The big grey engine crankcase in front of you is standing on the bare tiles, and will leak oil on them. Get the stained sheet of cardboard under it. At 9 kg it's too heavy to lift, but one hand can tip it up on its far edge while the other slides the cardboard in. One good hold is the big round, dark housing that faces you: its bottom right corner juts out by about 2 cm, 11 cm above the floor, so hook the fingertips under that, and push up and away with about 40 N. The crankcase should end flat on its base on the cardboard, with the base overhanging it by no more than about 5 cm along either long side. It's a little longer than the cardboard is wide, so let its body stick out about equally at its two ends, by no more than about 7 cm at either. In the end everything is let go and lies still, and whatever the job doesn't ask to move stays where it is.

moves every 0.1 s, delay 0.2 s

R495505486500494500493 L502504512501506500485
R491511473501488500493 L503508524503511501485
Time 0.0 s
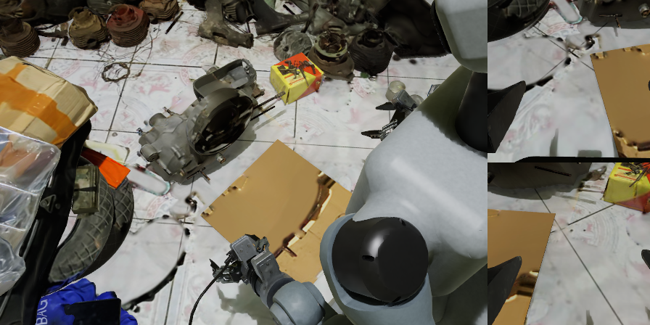C559 R588783450433563538552504585102e699689372 L492781360452562563579499562102e577705241

R493513471500488500494 L501509523503511501489
R494514472500488499491 L503511522502511501482e466513498
R491513470501487499492 L503511526502512501485e463514500
R491512472501489500494 L503510524502511501489
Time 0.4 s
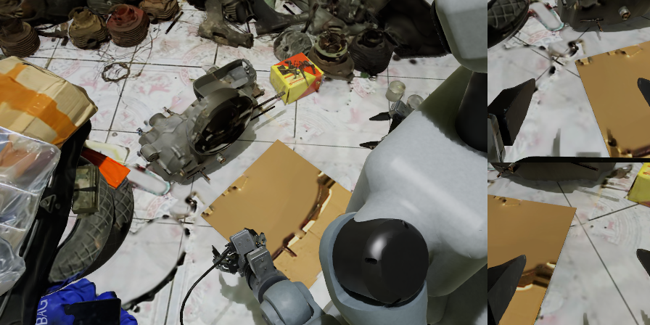C559 R585787441428563529539503592094e699688375 L493784368461559570586497551086e569709241

R491512472500488500491 L502509524503511500482
R491513469500486500492 L504511526503513500485
R492511474501488500494 L501510522502511501489
R492512472501488500491 L502510522502511501483
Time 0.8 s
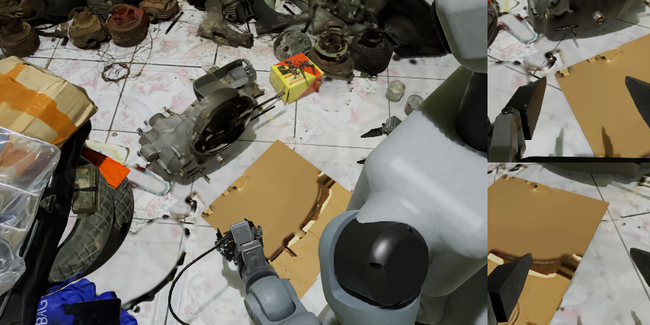C559 R582791429424563517523502597084e699689379 L495787379473556578594496535065e557714243

R491513469501487500492 L503511526503513501485
R492512473500488499494 L501510523502511501489
R492512473500488499491 L501511522502510501482
R490513470501487500492 L503511526503512501484
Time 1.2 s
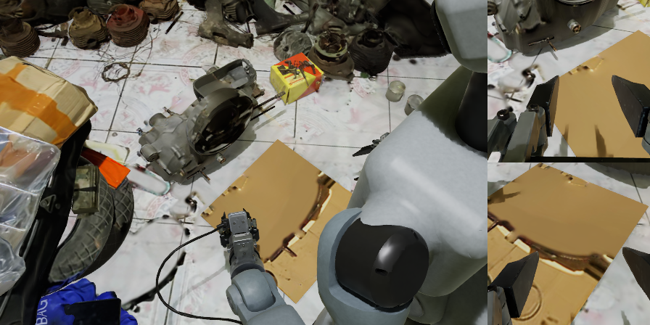C559 R578796417422563504505501600074e698691384 L496790389486552584598496519046e546720248

R492512472501488500494 L501511522502511501489
R492512473501488500491 L500511522502510501482
R491512471501487500492 L503511526503511501485
R491511472500488500494 L501510523502510501489
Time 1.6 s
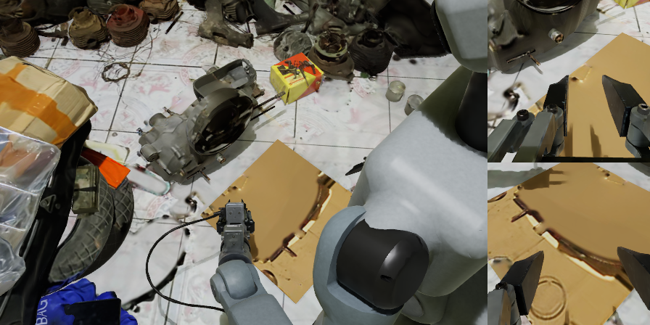C559 R574801405423563490486499599065e695695388 L498794399501549587600497501026e535725256

R491511472500488500491 L501511524503508501482
R490512470501487500492 L502512527504507501484
R491511473501488500494 L503512524503505500492
R491511473501488500491 L502512525503503500500
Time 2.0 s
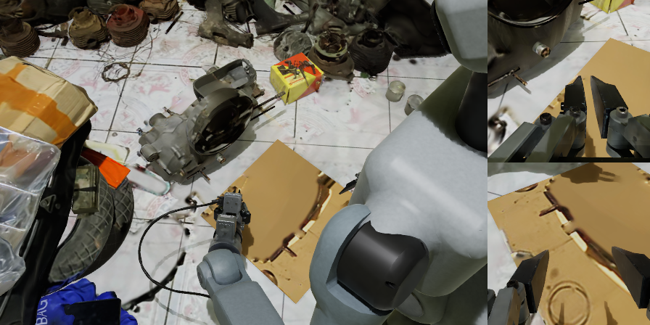C559 R572805395426563478470498595056e692700391 L500797408510545589599498489005e529729265

R490513470501487500492 L503513529504503500500
R491511472500489500494 L504511526504502499500
R491511473500488500491 L502512525504500499500
R491512470501486500492 L503514528504498499500
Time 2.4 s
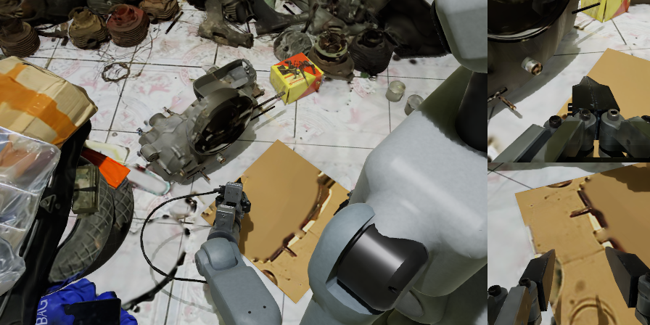C559 R568809383431564466454497589046e688706393 L501800419515539591599499484000e527734276

R490510473500488501494 L503513527504498499500
R491513474500489500491 L503513527504497499500
R493516477501490500492 L501513527504496500500
R493514478501491500494 L504512526504497499500
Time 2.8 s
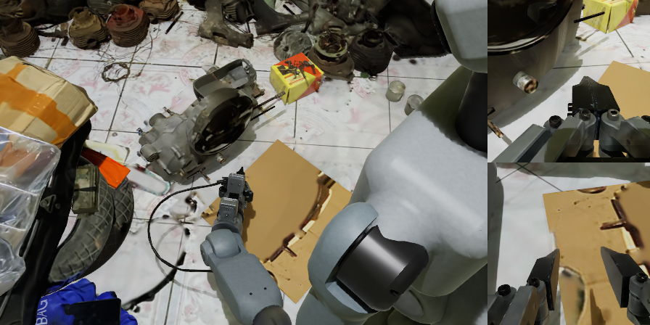C559 R565814372438564455439496579037e682712394 L502804430513533593599499486000e528737288

R497509487500495500500 L501509513502498499500e492500514
R498511494500498500500 L500508510501498499500e489499511
R500515497500498499500 L502507511502499500500
R500515497 L503506514
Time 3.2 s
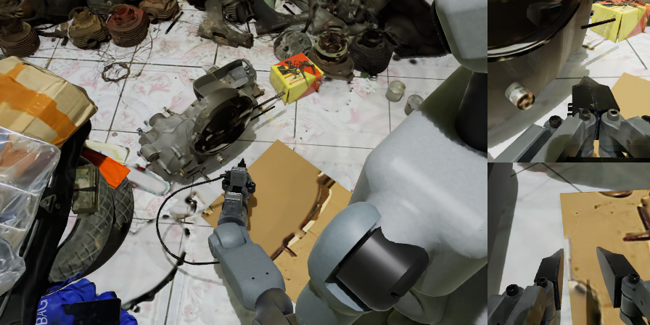C559 R563818365442564450432495573031e677717394 L503807439509528596600498491000e528739297

R500512498 L501506511502499500500
R500511498 L500504508
R499509499500499500500 L501505506501498500500e492498507
R499508500 L501503507e490498506
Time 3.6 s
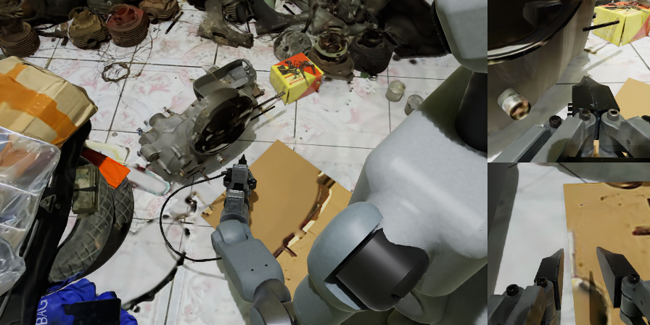C559 R563824364443565449430496572031e674720394 L503809444508525596600499492000e526739302

R500508499 L503505506
R500508497500499500500 L501504506501500500500
R500506499 L500502505
R499503501 L500502502
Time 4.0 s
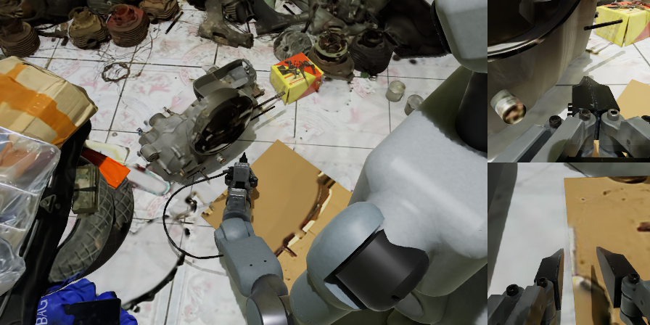C559 R562826364444564448430496571031e672721393 L504810446507524597600499493000e525738305

hold
hold
hold
hold
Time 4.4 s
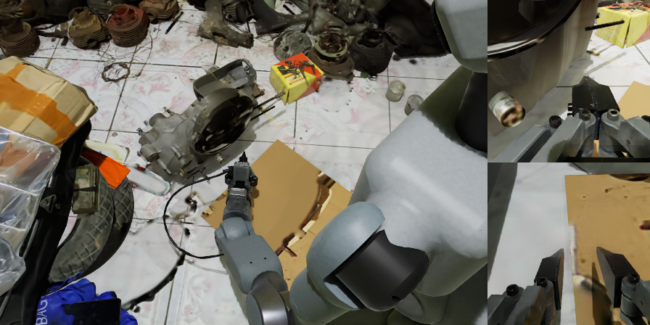C559 R562827364444564448429496571031e671722393 L504811447506523597600499494000e525738307

R500500499 L500500507501499500500
R500500498 L499501515501498500500
R500500498 L499502519501497500500
R501500498 L497502519501497500500
R501500498 L498504517501497500500e494496521
R501500498 L497503517e492495521
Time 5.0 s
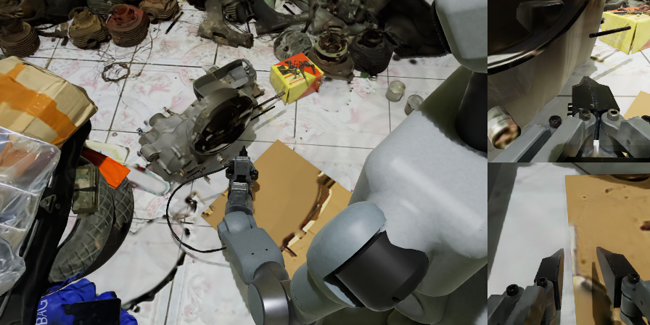C559 R562827363444564448429496571031e671722393 L503810453504521598600498496000e525738313

R501500498 L500504510
R501500498 L498502509500499500500
R500500498 L498503508
L499502510501498500500
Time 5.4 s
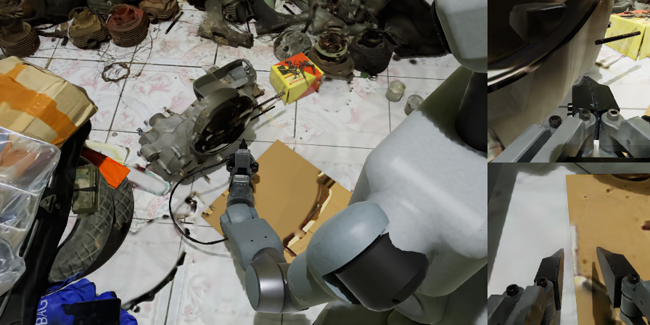C559 R562828363444565448429496571031e671722393 L503811458502520598600499499000e524737320

R500500499 L497501507
L498503505e494496508
R500501499 L497502505e492496508
L500502504
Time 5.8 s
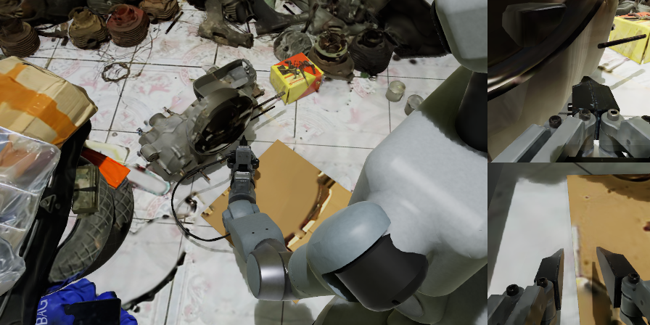C559 R562828363444564448429496571031e671722393 L503811462500519598600498501000e524735326

L499502504
R501502500 L499501506
R501502500 L499500504
hold
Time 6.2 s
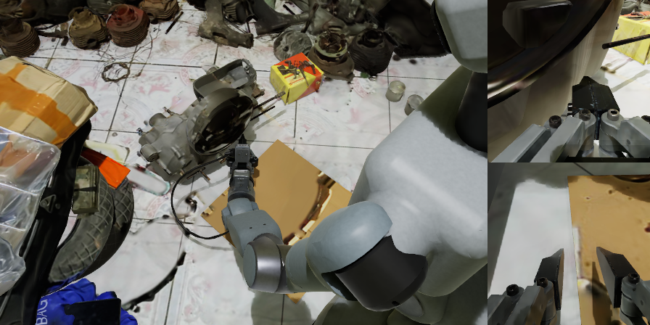C559 R562828362444564448429496571031e671722393 L502812464500519598600499501000e522734329

hold
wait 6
R499502500 L501496500
R497506498 L502493502
R496509497 L502485509502500500500
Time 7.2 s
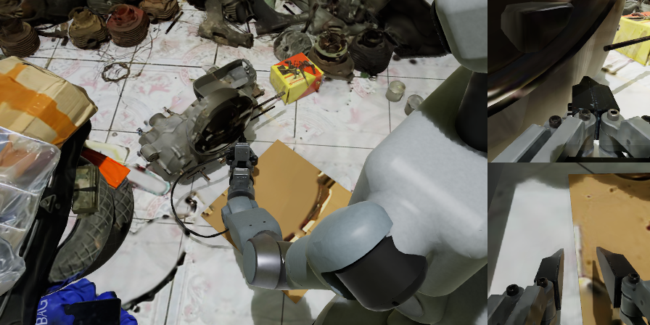C559 R563828362444564448429496571031e671722392 L502812464500520598600499501000e522734330

R496509496 L501479516505500500500
R497510497 L498477519506499501500
R497510498 L496472522507499501500
R497508499 L494464524509499501500
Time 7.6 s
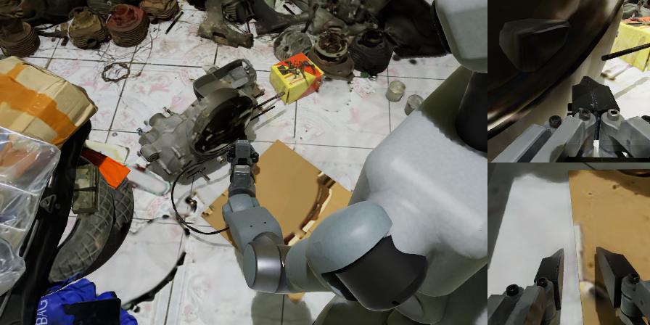C559 R561831361444564448429496571031e669724391 L503809466500519598600498501000e522734329

R499507501 L492457525511499502500
R501506504 L491451527512499503500
R503505506 L490445528513499503500
R503504508 L489442528512499502500
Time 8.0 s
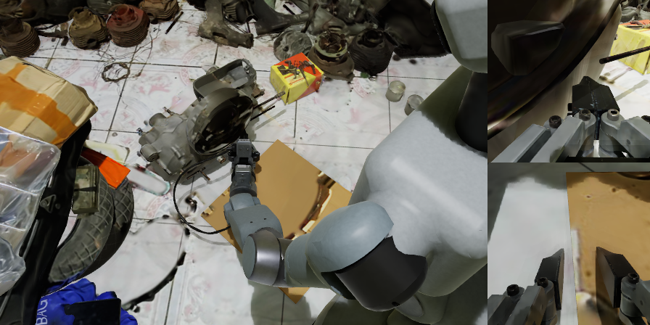C559 R559832360443563447429495570030e667725391 L503809467499517599600498501000e522733331

R502504509 L488439528512499502500
R501504510 L487435531513499502500
R501504509 L489435533514499502500
R502504507 L490437533514499501500
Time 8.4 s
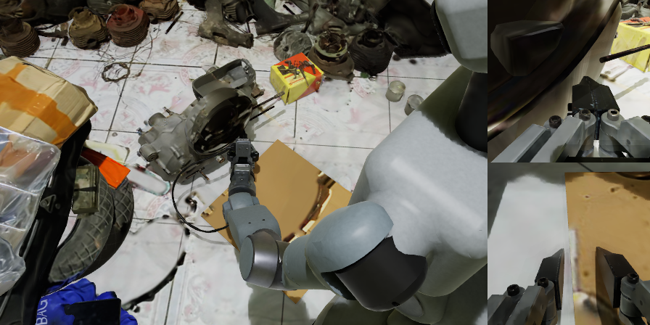C559 R558832360444563447429496570030e666726391 L502809467500519598600499501000e520733330

R501504507 L489434533514499501500
R502504507 L489434533514499502500
R502504507 L490434532515499502500
R503503506 L491436531515499502500
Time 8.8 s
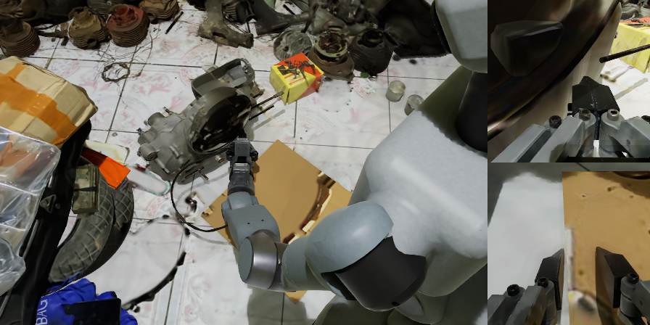C559 R558832361444563447429495570030e666726392 L502809467500519598600498500000e520733329

R503503506 L491436531515499502500
R503503506 L491436530515499502500
R501503508501502499500 L489432531515499502500e487494505
R501503508 L489432530515499502500e487494504
R502503507 L491433533515499502500
R502503506 L492434537515499501500
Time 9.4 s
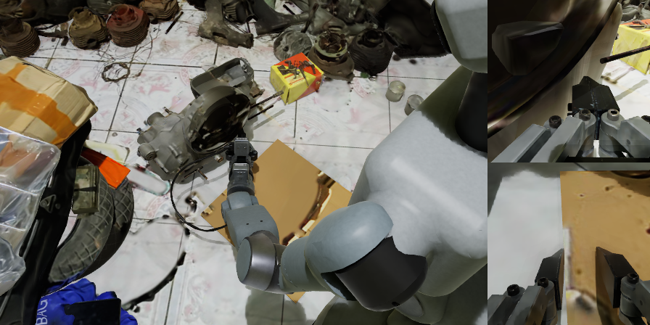C559 R558832362443563447429496571030e666726392 L501808466500519598600498501000e519733328

R502502505 L492434536514499501500
R503502505 L492435534514499502500
R503502505 L492435532514499502500
R502502504 L492436531515499502500
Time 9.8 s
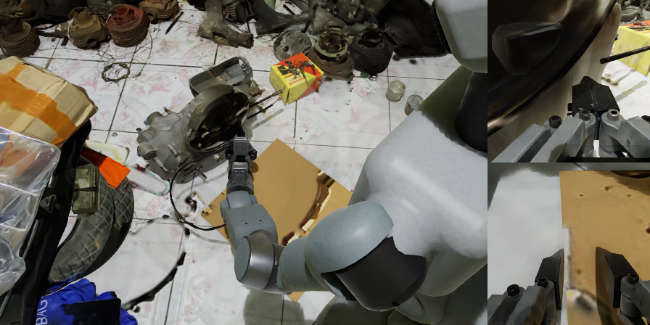C559 R558832363443564448430495571030e666726392 L501807467499519598600498501000e518733328

R500502506 L491433531515499502500
R500502506 L492434531515499502500
R500502505 L492434530515499501500e489494507
R501503504 L492436530514499501500e489493508
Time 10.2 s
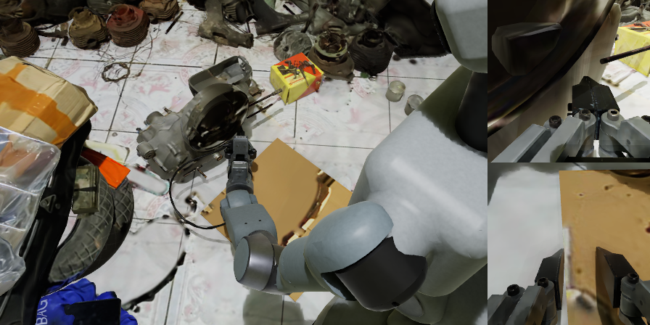C559 R557832363443564448430495571030e666726392 L501806467499518598600499501000e517733328

R501502503 L493435532514500502500
R502502503 L493434536515500502500
R502502503 L493433536515500502500
R502502503 L493434534515499502500
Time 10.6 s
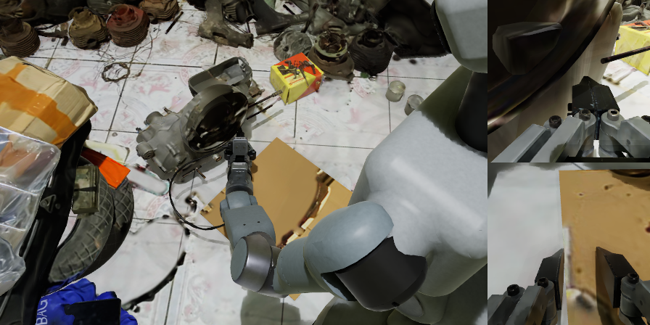C559 R557832364443564448430495571030e666726392 L500807466499519598600498501000e516733327

R502502503 L493435532515499502500
R502502503 L493435531515499501500
R502502503 L493435530515499501500
R502502503 L493435530515499501500
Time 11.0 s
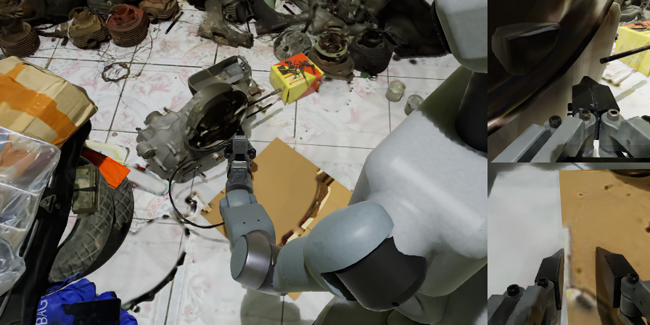C559 R557832364443564448430495571030e666726392 L500807467499519598600499501000e516732328

R502502503 L493435531515499501500
R497502508500502499500 L493434534515499501500
R497502508 L493434533515499501500
R498502507 L493435532515499501500
R501501504 L493435532514500501500
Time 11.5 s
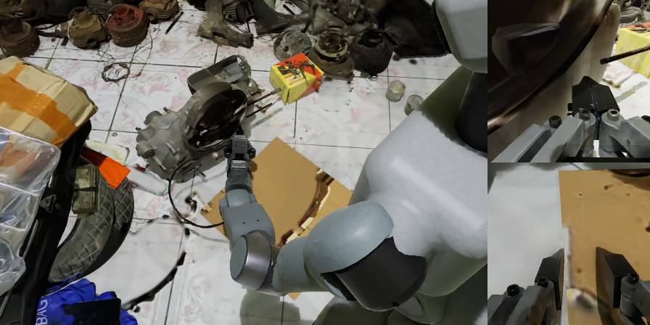C559 R557832365443564448431496572030e666726392 L500806467499519598600499501000e516732328

R502501503 L493435531514500501500e490493509
R502501503 L493435531515499501500
R502501503 L494435533515499502500
R502501502 L494435533515499502500
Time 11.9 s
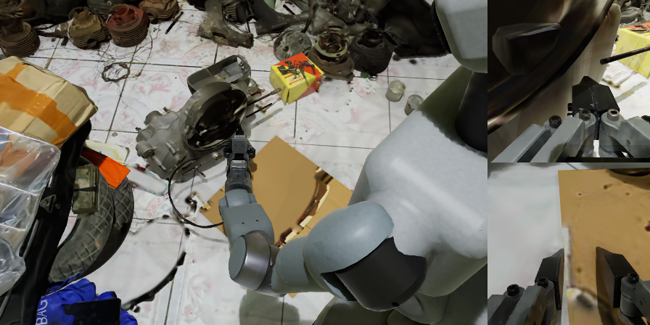C559 R556832365442564449431496572030e665726392 L500806467499519598600498501000e515732327

R502501502 L494435533515500502500
R502501502 L494435532515500501500
R502501502 L493435531515500501500
R502501501 L493435531515499502500
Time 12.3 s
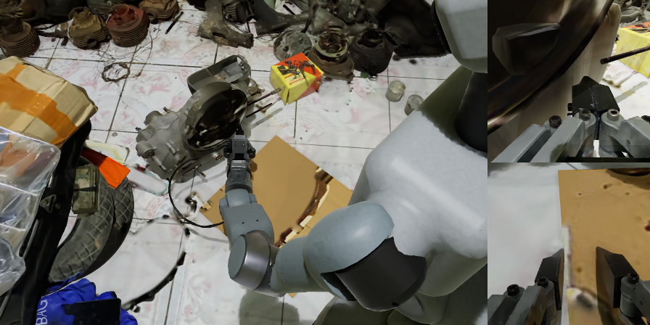C559 R556832366442564449431496572030e665726392 L500806467499519598600499501000e515732327

L494435531515499502500
L494435530515499501500
R500500500 L500500500500500500500
L500500500
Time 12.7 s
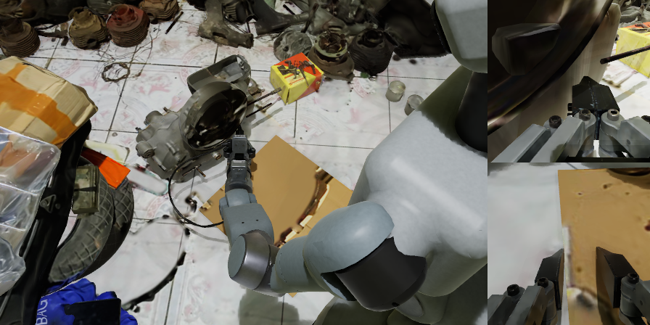C559 R556832366442564449431496572030e665726392 L500806468499519598600499501000e515732328

L500495503
L500485509505499501500
L501487507505500500500
L500487508504500500500
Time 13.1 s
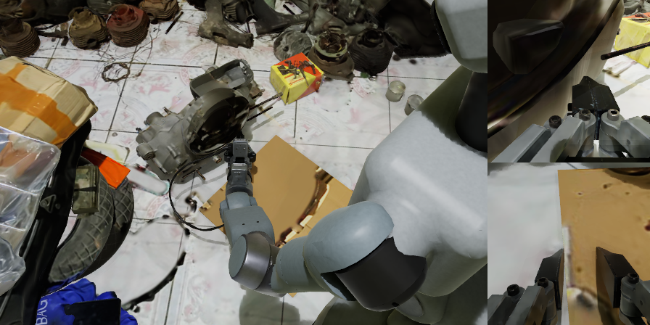C559 R556832366443564449431496573030e665726392 L500810466499521598600499501000e516732328

L500488508
L499488508
L499488508
L499488508e487493506
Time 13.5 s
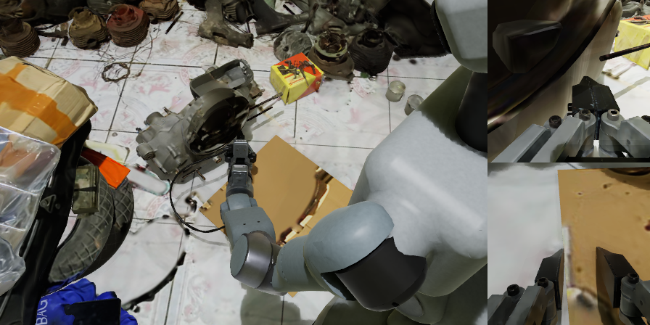C559 R556832366443564449431496573030e665726392 L501809465499520598600499501000e516732328

L499488508e475486512
L501489508502502502500e470480518
L502489508502502503500
L502488508502502503500
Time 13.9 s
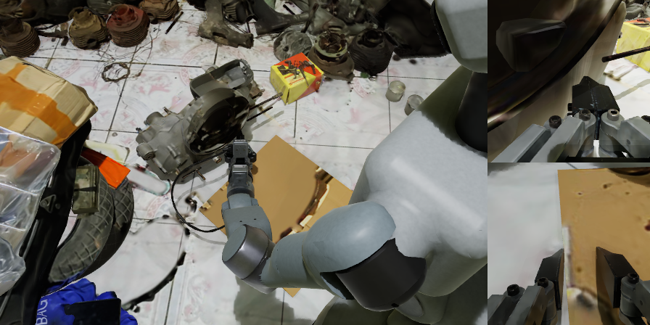C559 R556832366443564449431496573030e665726392 L500809466498520598600497503000e511730330

L501488507503501500500
L501488508503501500500
L500488508503500500500
L500488508
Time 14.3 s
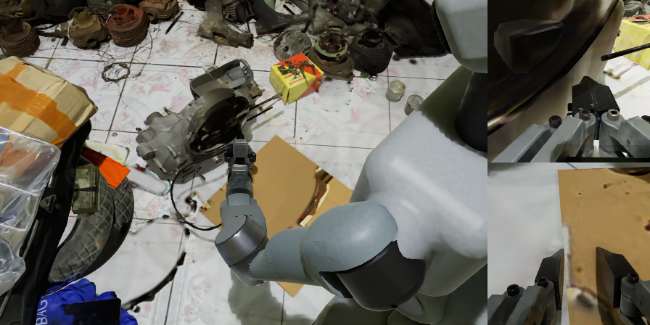C559 R556832366443564449431496573030e665726392 L501809466499520598600499501000e508727333

L500488508
L500488508
R501495500 L500491506503498500500
R503490501499500501500 L499495505503497500500
R505490501498499503500 L499496504502494500500
R505493500497499504500 L499497503501493500500
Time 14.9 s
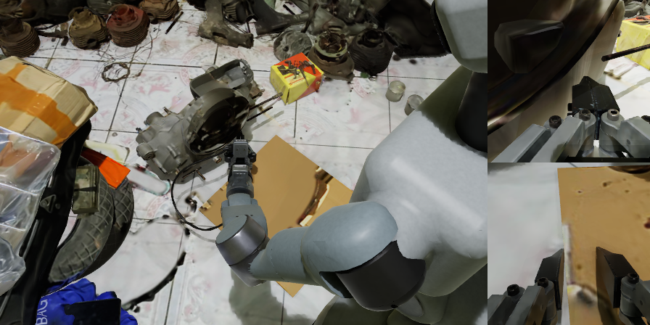C559 R558832367443565450432496573030e666725393 L500809466497519598600499503000e508727333

R507497500498499502500 L499497502500493499500
R507499500498499501500 L499497502500495499500
R504498499498499502500 L499497501500495499500e506505494
R504498500498499502500 L498497501500495500500e507505494
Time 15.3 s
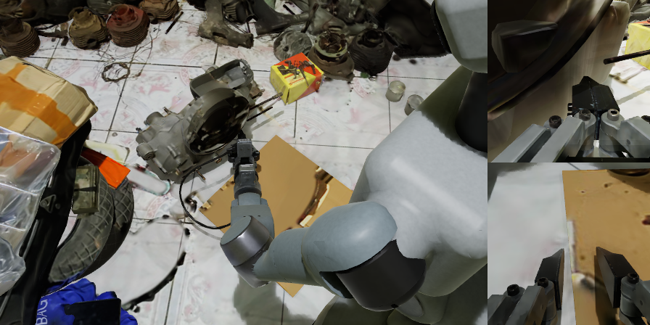C559 R560830368442562448431496572030e668724394 L500809466490519598599499511000e510728332

R505498501498499502500 L498497501501494499500
R504498501498500502500 L498497502501495499500
R501498501 L498498502500497500500
R498498499 L498498501
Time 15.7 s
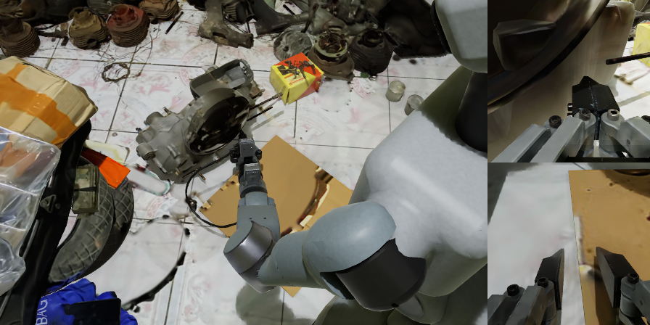C559 R563830368441560446430496571030e669723395 L500809466483519597598498517000e512730330

R498498498 L498498501
R498497498 L498498501
R497497498 L498498501
R497497498 L498498501
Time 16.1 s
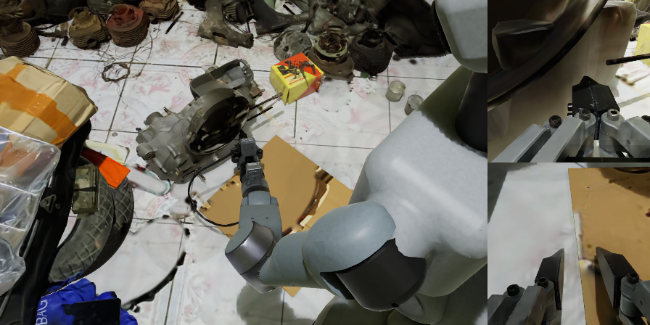C559 R564831369441560446430496572030e669723395 L500809466482520596598498519000e512730331

R497497497 L498498501
R497497497 L498498501
R497497498 L498498501
R497497498 L498498501
R497497497 L498498501
R497497497 L498498501
R497497498 L498498501
R497497498 L498498501
R497497497 L499498501
R497497497 L499498501
R497497498 L498498501
R497497498 L498498501
R497497497 L499498501
R497497497 L499498501
R497497498 L498498501
R497497498 L498498501
R497497497 L499498501
R497497497 L499498501
R497497498 L498498501
R497497498 L499502499499500505500
R497497497 L500505497498501510500
R497497497 L501507496497501511500
R497497498 L501509495496501510500
R497497498 L502511494496501509500
R497497498 L503512493496501509500
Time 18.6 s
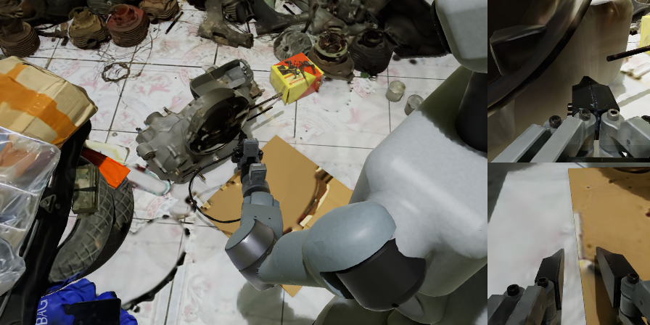C559 R564831369441560446430496572030e669723395 L500809466480519596598511518000e512730332

R497497497 L503514492496501508500
R497497497 L503512493496501504500
R498498498 L504510495497501501500
R498498498 L505507496e505503496
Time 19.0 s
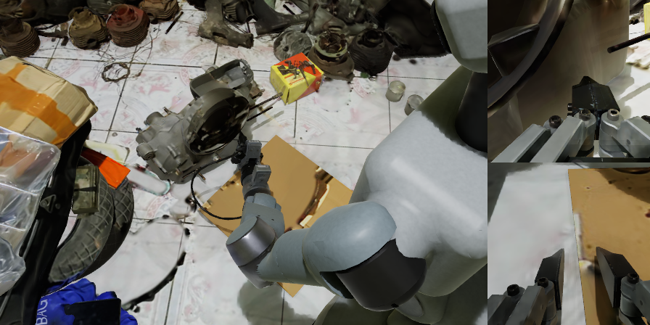C559 R563830369441560446430496572030e669723395 L500811465478519596596523517000e512729332

R498498498 L505508496e506504496
R498498498 L504510495
R498498498 L504510495
R498498498 L504509495
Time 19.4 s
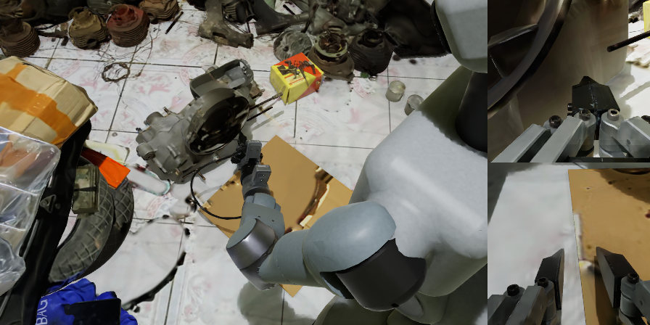C559 R563830369441559446430496572030e669723395 L500810465479519596596524517000e513730332

R498499498 L504509495
L504509495
L504509495
L504509495
L504509495
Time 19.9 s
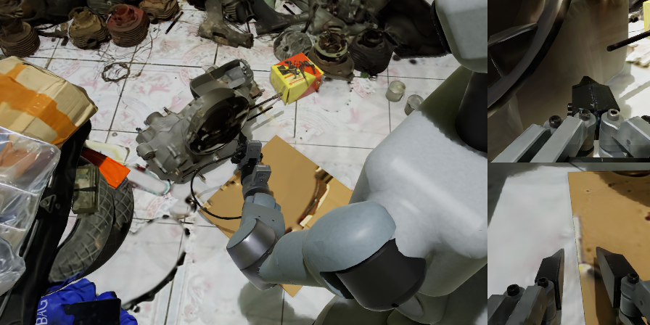C559 R563830368440559446430496572030e669723395 L500810465479519596596524517000e513730332

L504507496
L502505498
L501503499
L502502499
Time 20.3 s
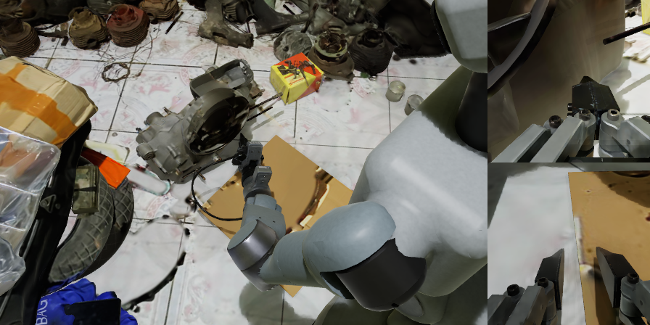C559 R563830368440559445430496572030e669723395 L500812464479520596596524516000e513730331

L503500500
L503500500
L502501500
L501501499
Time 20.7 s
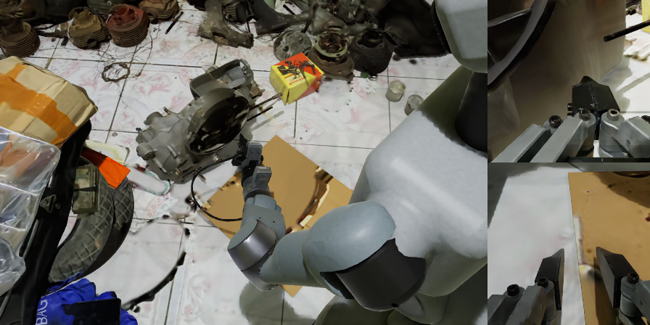C559 R563830368440559445430496572030e668723395 L500812464479521596596524516000e513730331

L501501499
L502501500
L502501500
L502501500
L502501500
L502501500e492493509
L502501500e485486520
L504499502
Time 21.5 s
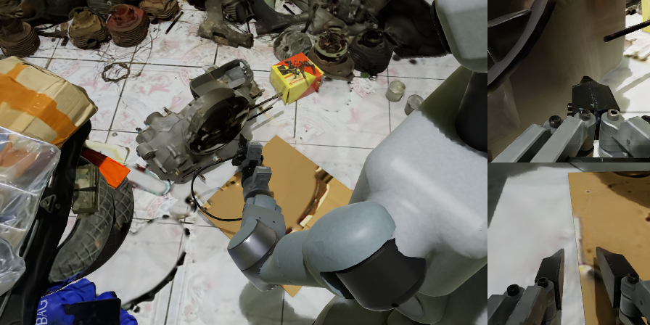C559 R563830368440559445430496572030e668723395 L500813463477521595596522518000e512729333

L505498502500503502500
hold
hold
hold
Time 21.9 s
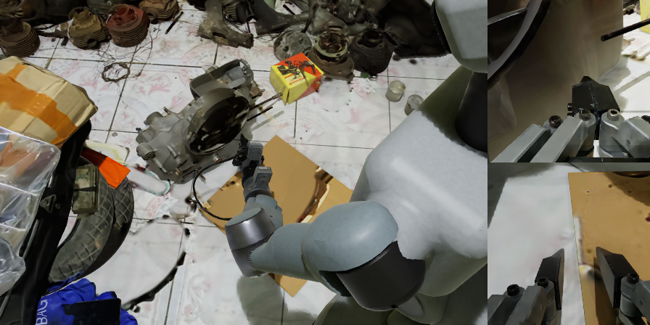C559 R563830368440559445430496572030e668723395 L501813464479521596596524516000e510727336

L498496502501499500500
R498502498 L497492506
R496504496 L497488509502499500500
R496505496 L498485510
R497508498 L497485511503499500500
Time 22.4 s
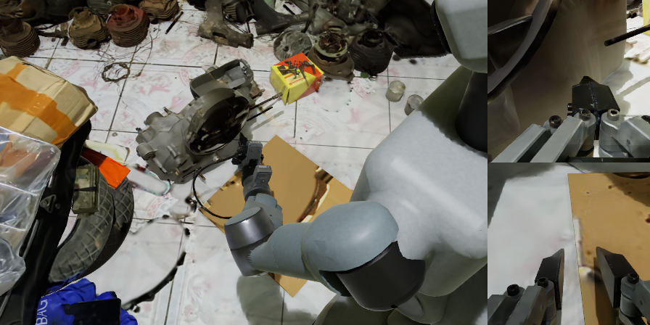C559 R562830367440559445430496572030e668724394 L500811465478520596596524517000e509726337

R497510499 L495482513505499500500e505502500
R497509499 L494476514507499500500e506503501
R497507500 L492471516508498499500
R499506503 L492467521509499500500
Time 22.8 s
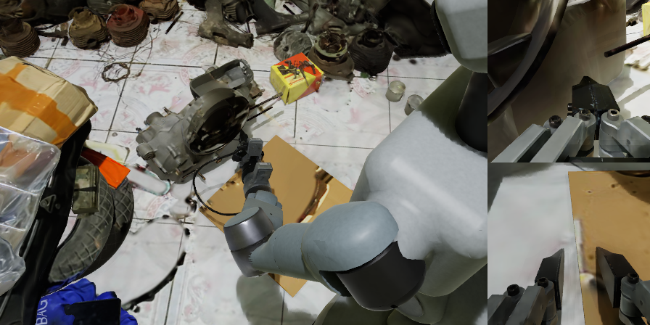C559 R560832366440558445430496571030e666726394 L501810466479519596596524517000e510727336

R501505505 L491462523510499500500
R502505507 L491459522510498500500
R501505508 L490457521510498499500
R500505508 L490455524510498499500e496497502
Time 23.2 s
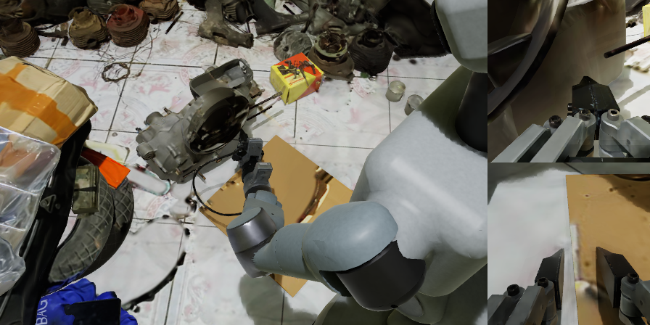C559 R558832366440558444430495571030e664726393 L500809467479518596596524517000e511727336

R500505508 L489454526510499500500e498497504
R499504510 L489454525510498499500
R497504512501502499500 L489455523510498499500
R493504515501503499500 L489454524510498499500
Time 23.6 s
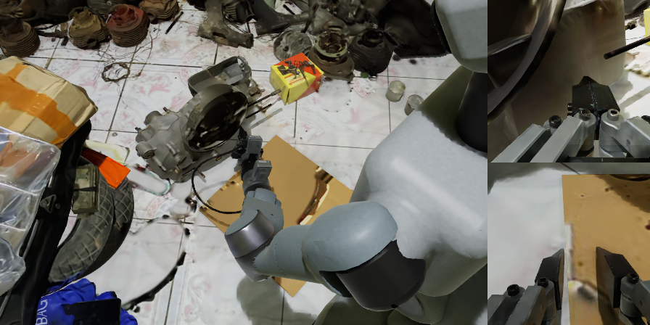C559 R557832367440558444430496571030e663727394 L500808468479517596596524517000e511728335

R491505517501504499500 L488452527511499499500
R490504519501504499500 L487450529511499500500
R490504519501504499500 L486448529511499500500
R489505517501504499500 L486447528511498500500e494495505
